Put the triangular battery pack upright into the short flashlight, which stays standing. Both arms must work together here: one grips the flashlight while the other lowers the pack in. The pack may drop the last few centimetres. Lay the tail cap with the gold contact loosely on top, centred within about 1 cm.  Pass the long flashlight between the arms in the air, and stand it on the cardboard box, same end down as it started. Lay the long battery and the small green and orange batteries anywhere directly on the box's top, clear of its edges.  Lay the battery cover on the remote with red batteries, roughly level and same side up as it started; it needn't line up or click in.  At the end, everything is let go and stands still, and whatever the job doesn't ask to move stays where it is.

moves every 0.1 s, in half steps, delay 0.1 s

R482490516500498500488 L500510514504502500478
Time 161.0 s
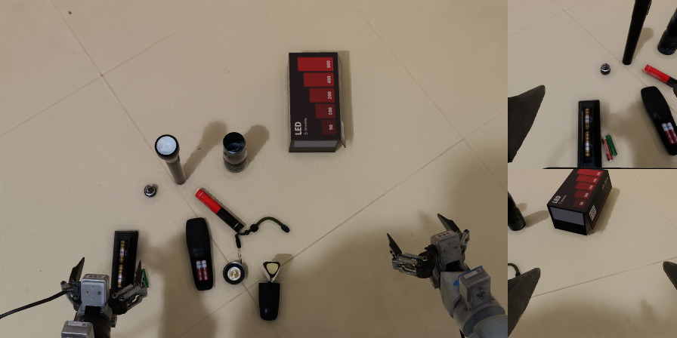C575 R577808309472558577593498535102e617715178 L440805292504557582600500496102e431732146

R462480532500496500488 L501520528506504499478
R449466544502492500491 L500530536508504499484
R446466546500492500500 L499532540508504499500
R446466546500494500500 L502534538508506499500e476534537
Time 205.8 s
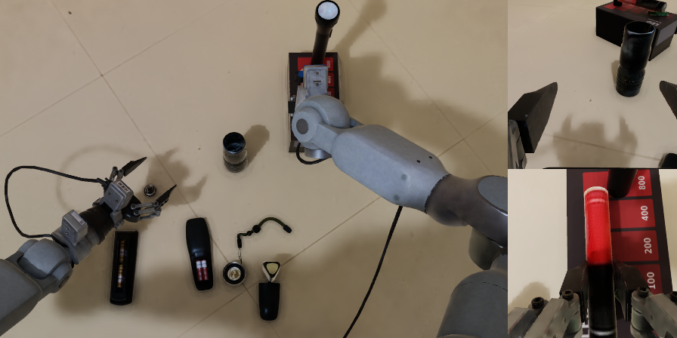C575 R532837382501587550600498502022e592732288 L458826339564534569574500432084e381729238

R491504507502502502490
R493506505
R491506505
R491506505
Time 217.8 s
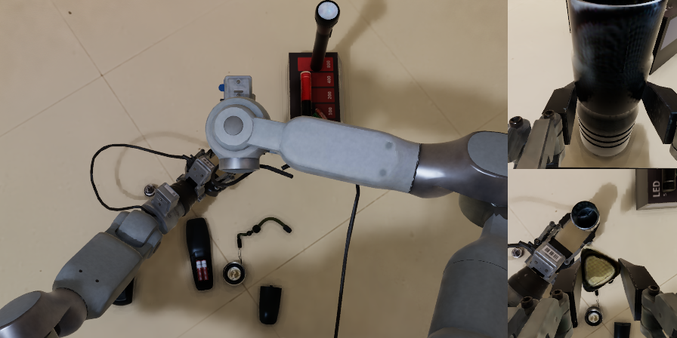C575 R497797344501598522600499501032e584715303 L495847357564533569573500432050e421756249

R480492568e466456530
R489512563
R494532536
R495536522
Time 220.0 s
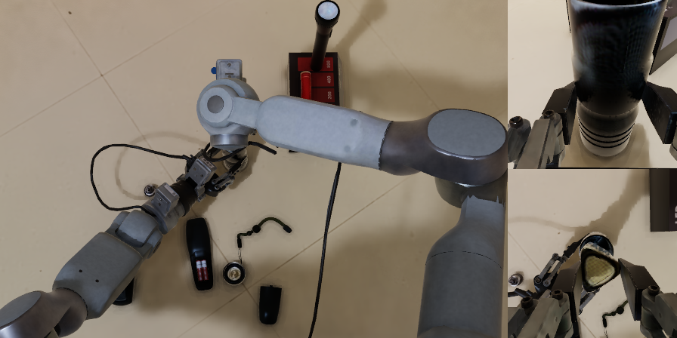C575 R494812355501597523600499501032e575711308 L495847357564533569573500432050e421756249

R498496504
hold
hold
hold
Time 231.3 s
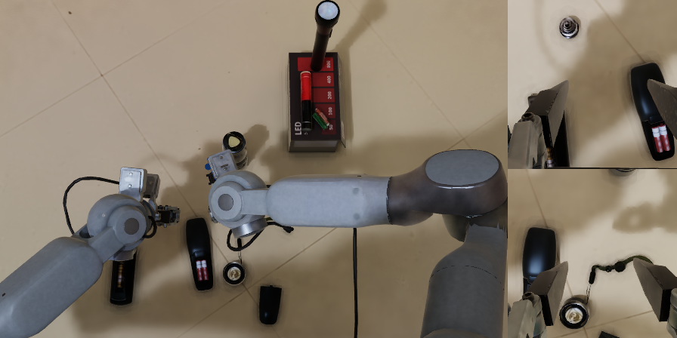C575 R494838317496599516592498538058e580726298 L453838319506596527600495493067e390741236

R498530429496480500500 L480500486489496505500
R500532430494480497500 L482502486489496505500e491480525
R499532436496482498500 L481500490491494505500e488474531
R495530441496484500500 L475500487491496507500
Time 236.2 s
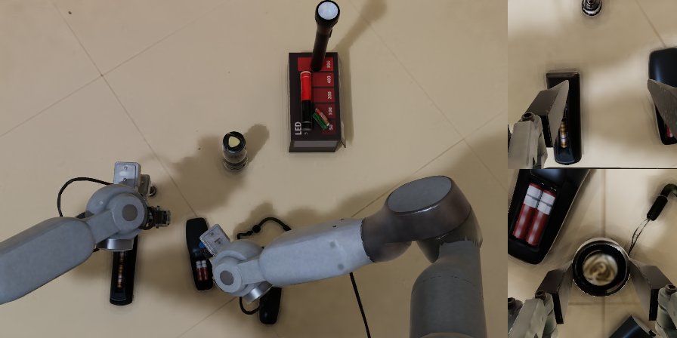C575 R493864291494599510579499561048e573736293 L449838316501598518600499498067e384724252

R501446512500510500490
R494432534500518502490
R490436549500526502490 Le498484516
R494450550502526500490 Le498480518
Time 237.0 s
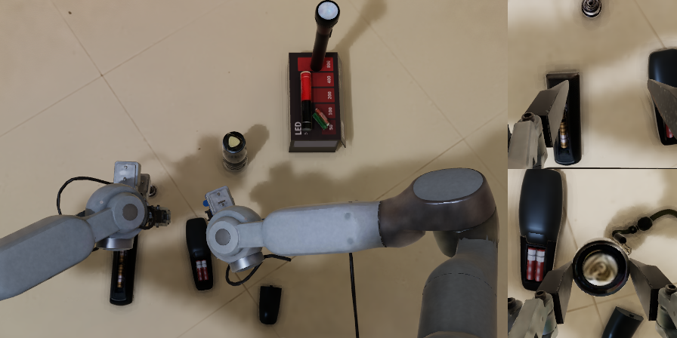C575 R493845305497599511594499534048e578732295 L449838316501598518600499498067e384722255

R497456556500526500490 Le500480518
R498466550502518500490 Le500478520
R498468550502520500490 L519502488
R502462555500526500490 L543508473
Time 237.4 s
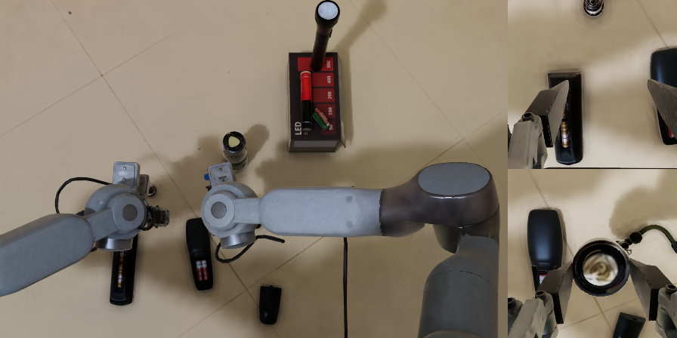C575 R494839313500599510598498519048e578730296 L449838316500598519600500498067e384721256

R496468550504518502490 L537508474
R494466548504520502490e498496504 L535510472
R500462550500526500490 L544512469
R497470544500518500490 L542510469
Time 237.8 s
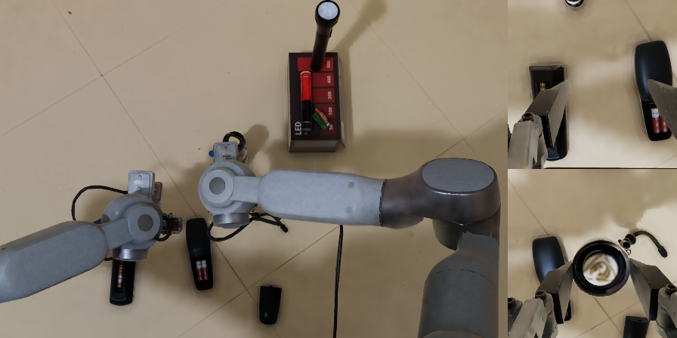C575 R494832323501599511600498502048e578729297 L458839311501598519600500498067e387724258

R496468548502518500490 L536510470
R498462552500526500490 L542510469
R496466548502520502490 L540510470
R496466548502520502490e491472521 L538510470
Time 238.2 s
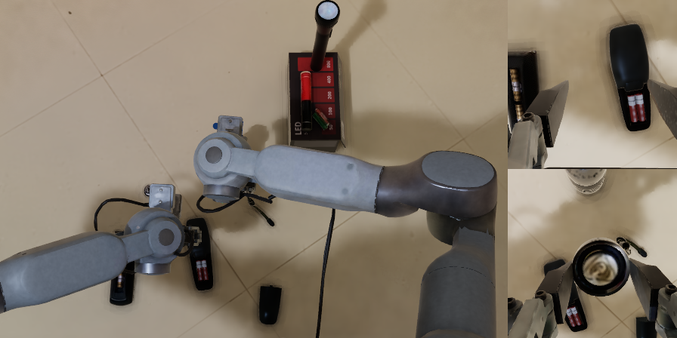C575 R493826332502599511599499489048e576727299 L466841306502598518600499498067e391728259

R500464552500526500490e485468524 L542512469
R500468550504516498490 L536510470
R499470546502516500490 L534510470
R498468550500524500490 L542512469
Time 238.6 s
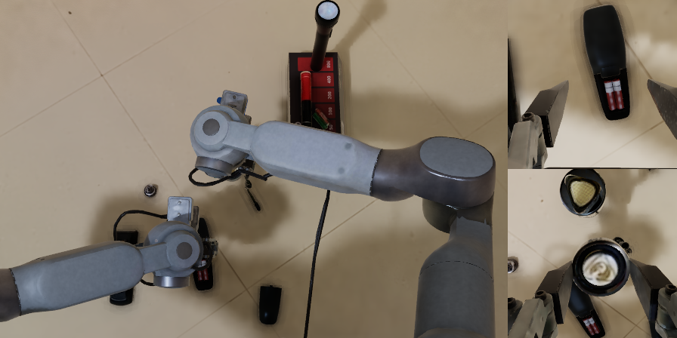C575 R493821338504599510597498475048e573723302 L473842302501598519600500499067e396732259

R498462566502528500490 L559514457e536536498
R499468562502526502490 L557514456e537538496
R500482554502522502490e478482514 L559514459
R500492550502518500490e477486511 L557512460
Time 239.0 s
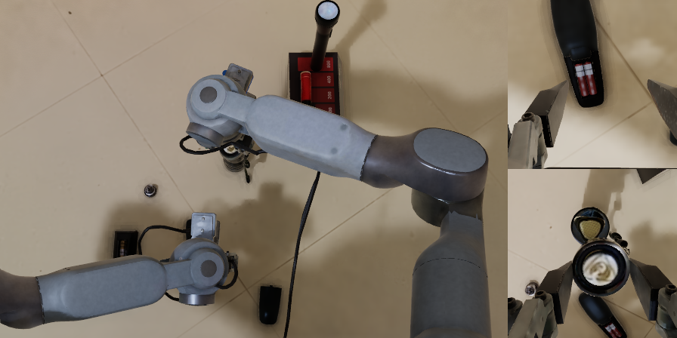C575 R493816351506599510590499456048e569721304 L487844293501598518600499498067e404740259

R500506536502514498490 L553514460
R499518522500514500490 L553516458
R501522512500512500490 L553518460
R502524504500510500490 L551518460
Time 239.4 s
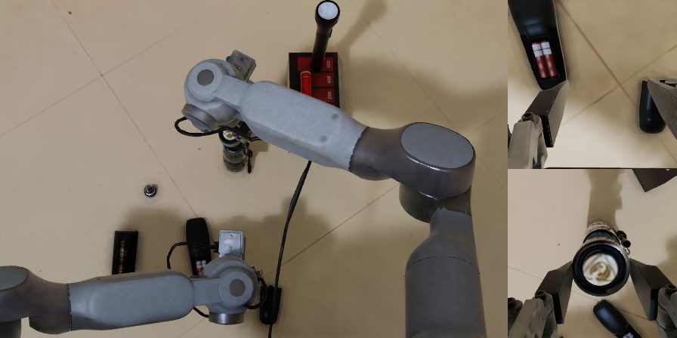C575 R493819355507599510586499448048e565721305 L499847286501598518600499498067e412746259

R498520502 L545518463
R498518500 L540520466
R500518502 L533520474
R500518500 L529518475
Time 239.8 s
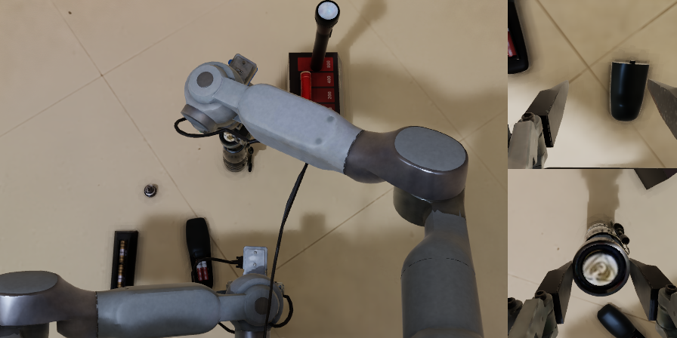C575 R493823355507599510585499447048e564723304 L507849280502598518600499498067e419750259

R500510500 L520518480
L516518482500502502500
L507514489
L505514493
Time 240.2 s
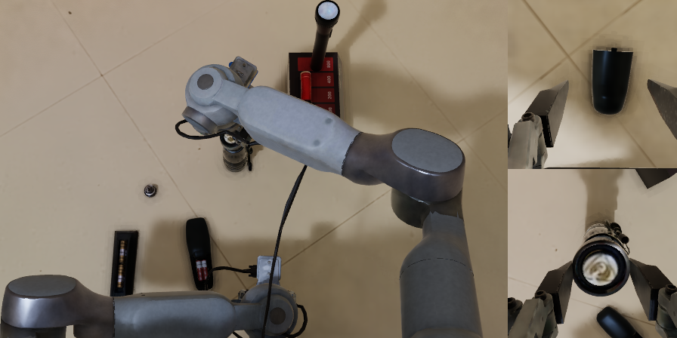C575 R493824355507599510585499447048e563724304 L511852277501598518600499498067e424752258

L505516495
L503512492
L500514496
L498516498
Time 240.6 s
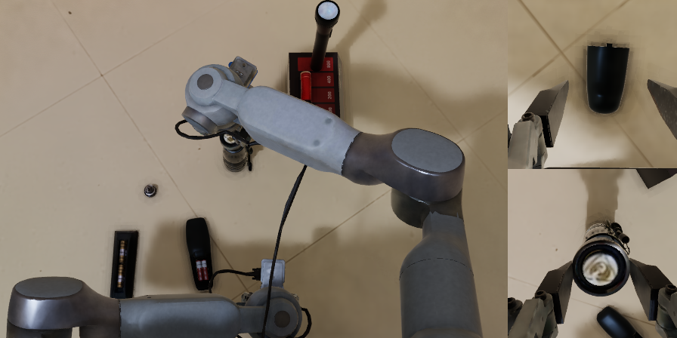C575 R493824355507599510585499447048e563724304 L512854277501598518600499498067e426753257

L498514498
L498516498
L498516498
L494516497
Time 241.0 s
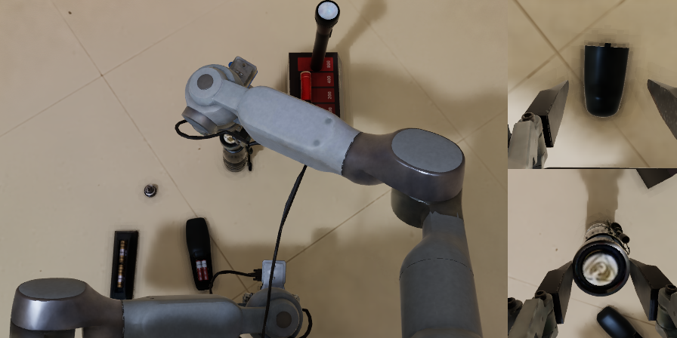C575 R493824355507599510585499447048e563724304 L513856276501598518600499498067e427753257

L496510500
L498504500
hold
hold
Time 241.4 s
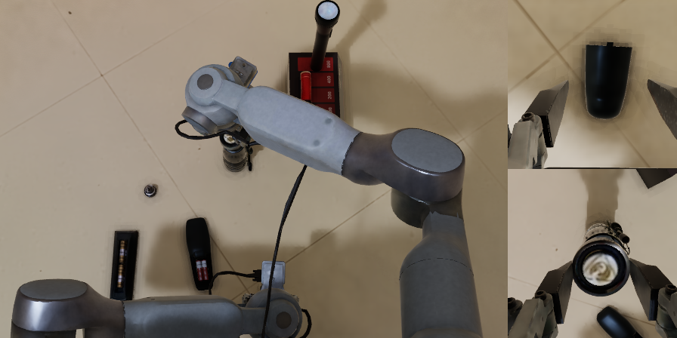C575 R493824355507599510585499447048e563724304 L512857276501598518600499498067e427753257

hold
hold
hold
hold
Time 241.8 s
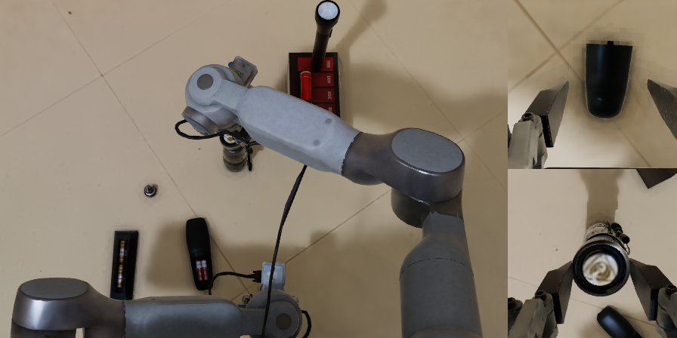C575 R493824355507599510585499447048e563724304 L512857276501598518600500497067e427753257

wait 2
R502506502
R504512502
R504512500502502498490
R504512496
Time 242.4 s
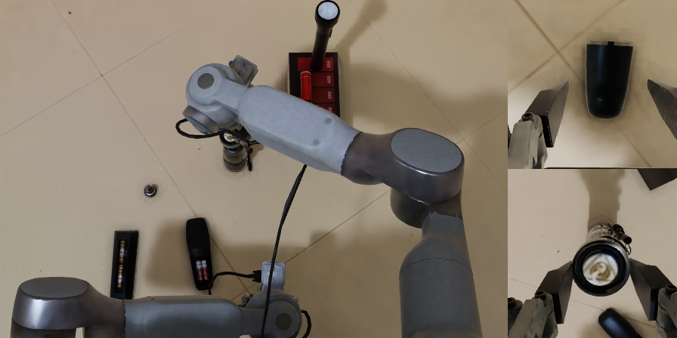C575 R494825356507599511585500447048e563724304 L512857276501598518600500497067e427753257

R500512496
R500510496
R502508496
R502506496498500500517
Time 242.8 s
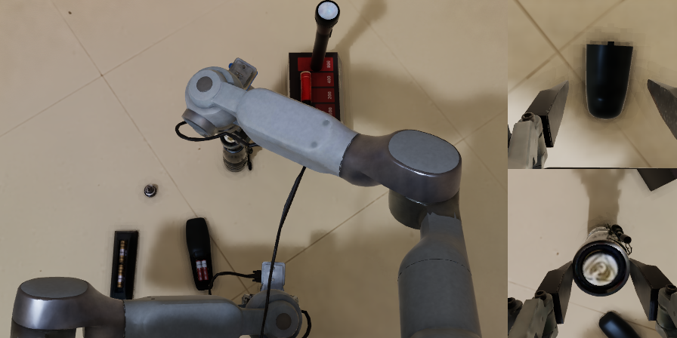C575 R493826356507599511584500446048e563724303 L512857276501598518600500497067e427753257

R502506496498500500517
R502504496500500500515
R500502496500500500505
hold
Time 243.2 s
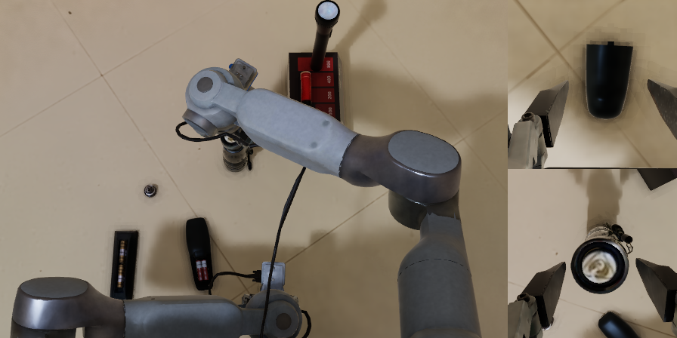C575 R493827356507599511585500447063e563724303 L512857276501598518600500497067e427753257

hold
hold
R504480500 L500508496500504500500
R506458501 L501516490500508500500
R513438508 L499518492500510500500
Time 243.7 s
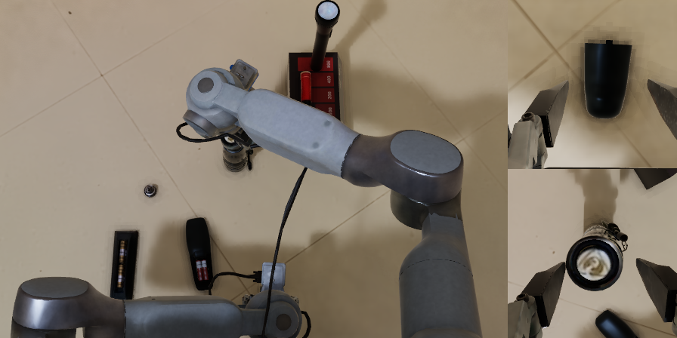C575 R495824355508599510584498446063e565723304 L513859276502598518600499495067e427753257

R519432508 L501516494500508500500
R519446508 L498512496
R515454506 L498510498
R518462504 L500510496
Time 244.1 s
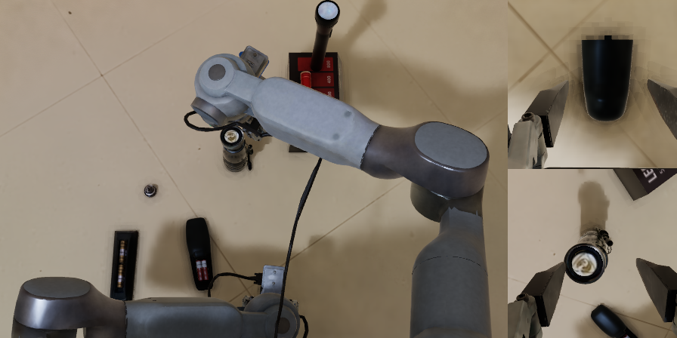C575 R499813356508599510585499447063e571719305 L513861275502598518600499492067e427754257

R519464508 L500510496e500510484
R513470506 L500508496e498510484
R505480505 L498506496
R504484502 L496504498
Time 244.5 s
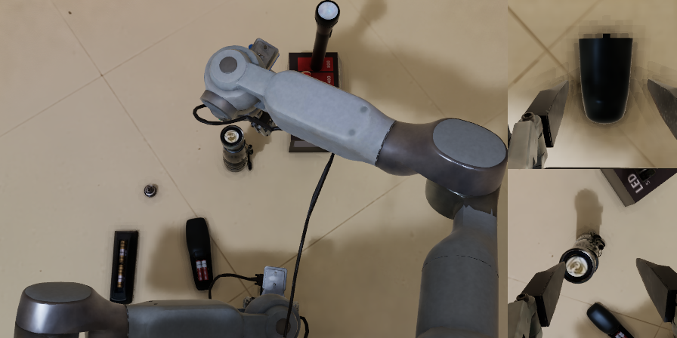C575 R503808357508599511584499446063e575717305 L513862275502598518600499491067e428755256

R506484503 L498504498
R507482505 L498506498
R507484505 L498506498
R506484503 L500506498
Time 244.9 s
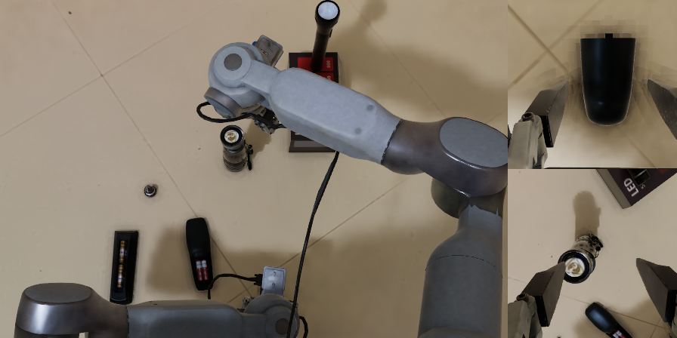C575 R505806357508599511584499446063e577716305 L513863275502598518600499492067e428755255

R504486502 L500504498
R500490504 Le498508486
R498494504 L500504496e498508484
R498496502 L498504496498500500460
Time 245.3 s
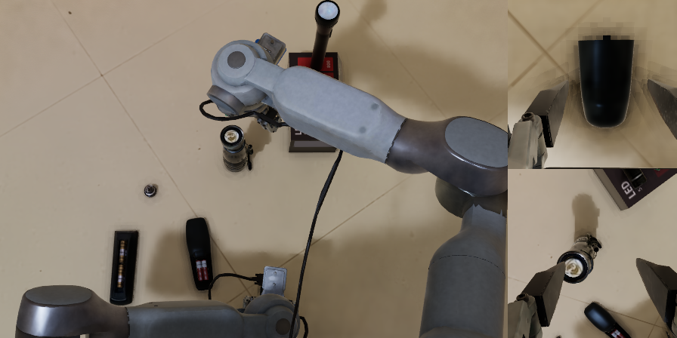C575 R505805357508599511584499446063e578715305 L513864275503598518600499491067e428755254

R498496502e501488506 L496504500500502500460
R498496502e499488506 L498502500500502500460
R502498504 L498502500500500500460
L498502500500500500460
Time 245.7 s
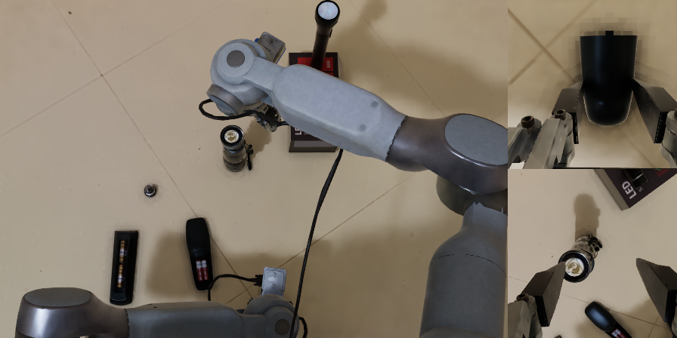C575 R505804357508599511585499447063e578714306 L513864275503598518600499491040e428756254

L498500500500500500460
hold
hold
hold
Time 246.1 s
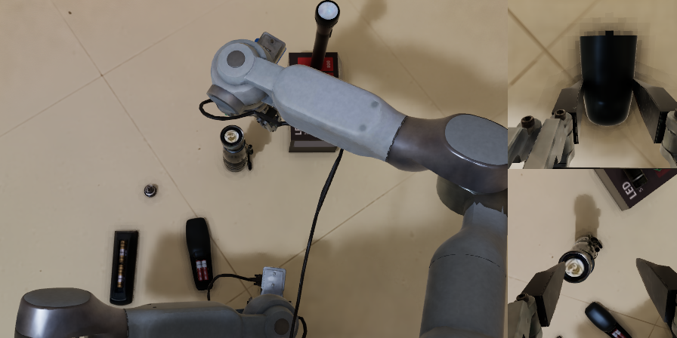C575 R505805357507599511585499447063e578714306 L513864275503598518600499491040e427755254

hold
L492476503
L485450506500496500490
L471450521500490500490
L458462529500488498490
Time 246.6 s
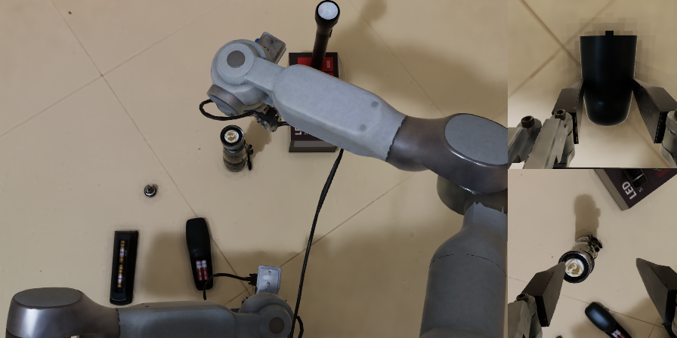C575 R505805357507599511585499447063e578714306 L507857276501599517600500495040e421753253

L442476535502488498490
L442482535502486498490e451484486
L446486534500486498490e455486485
L444490532500488498490
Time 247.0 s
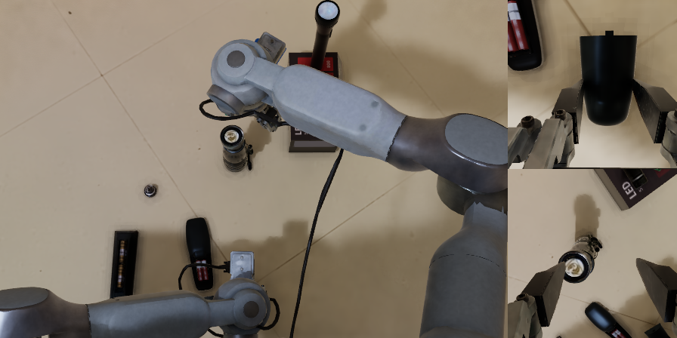C575 R505805357507599511585499447063e578714306 L496855282500598518600499503040e413750252

L448492528500488500490
L452492529500488500490
L461494528502490498490
L463498526502492498490
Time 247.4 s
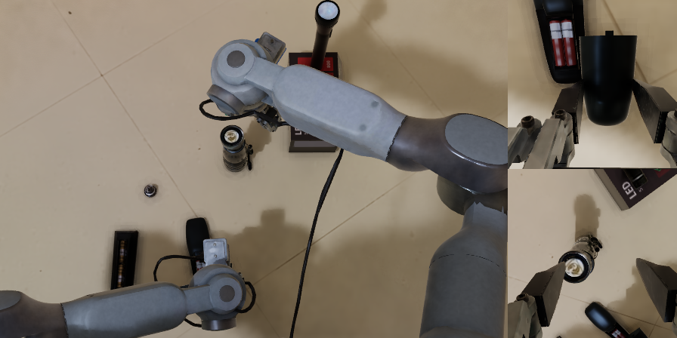C575 R505805357507599511585499447063e578714306 L484854287498598518599500512040e406747250

L471500521500494500490
L476500519500494500490
L486500513
L487502511500496500490
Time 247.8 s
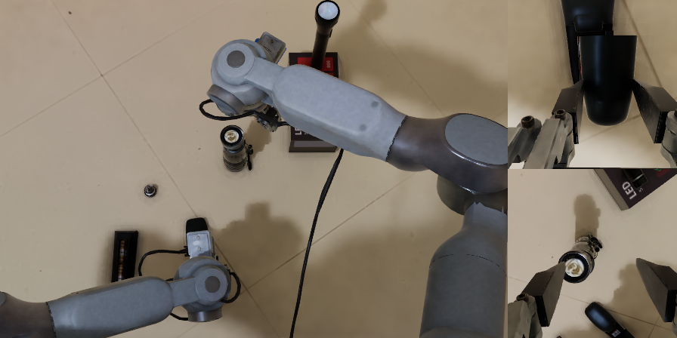C575 R505805357507599511585499447063e578714306 L479855289498598517599500515040e403746249

L489504511
L489504511
L493506509
L497508508
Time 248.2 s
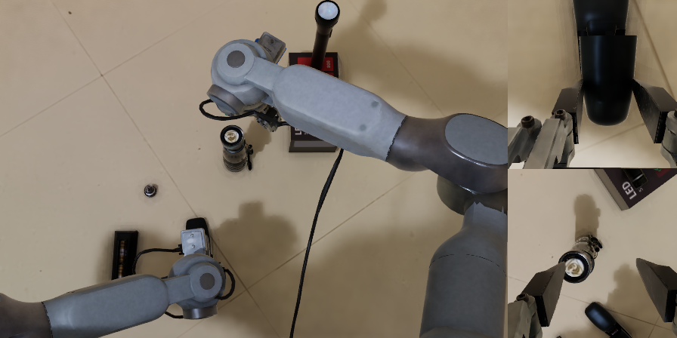C575 R505805357507599511585499447063e578714306 L478856290498599517599500516040e402745249

L497508508e501506492
L499508506e503508490
L504512500
L506508501
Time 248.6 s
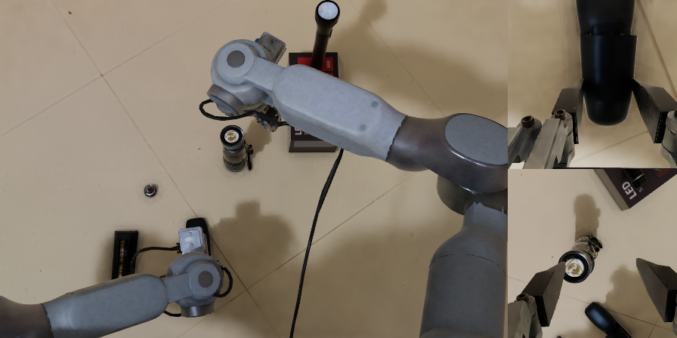C575 R505805357507599511585499447063e578714306 L477858291497598517599500516040e402746248

L504504500
L504502502502498498520
L504502502502498498520
L504500500500500500518
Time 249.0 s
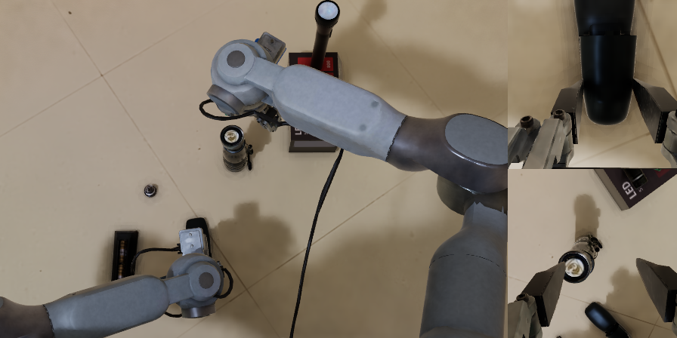C575 R505805357507599511585499447063e578714306 L477859291498598518599499517056e403747248

L502500502500500500506
hold
hold
hold
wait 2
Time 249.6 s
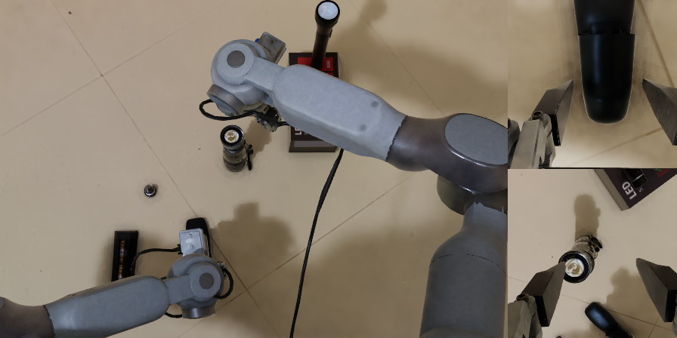C575 R505805357507599511585499447063e578714306 L477859291498598518599499516059e402746248

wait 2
L498478500
L496456500
L482434500
L470424499
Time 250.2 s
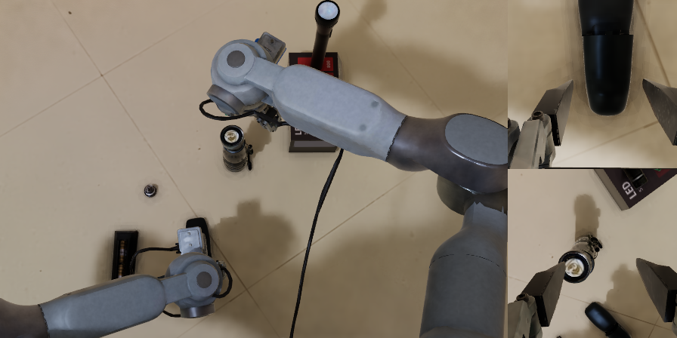C575 R505805357507599511585499447063e578714306 L475852290498598517599499517059e399744247

L462426498
L464432496
L470448495
L478460497e474480483
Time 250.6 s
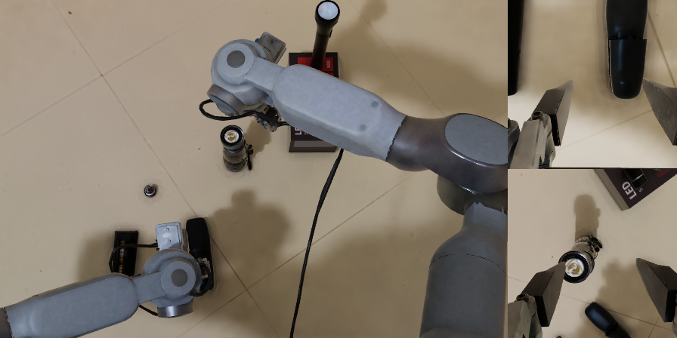C575 R505804357507599511585499447063e578714306 L468839290498598518599499517059e391738245

L488478497
L496494496
L499502494
L498500496
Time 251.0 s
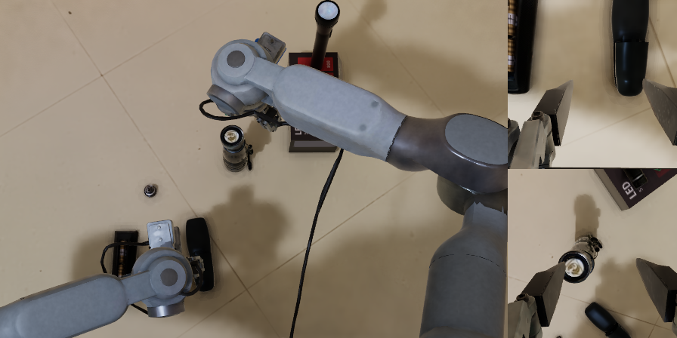C575 R505804357507599511585499447063e578714306 L466836290498598518599499517059e388736244

L498500496
L498500496
L498500496
hold
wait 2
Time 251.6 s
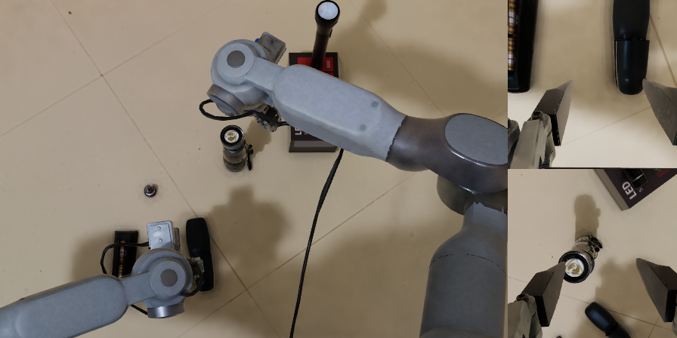C575 R505804357507599511585499447063e578714306 L466836290498598518599499517059e388736243

hold
hold
hold
hold
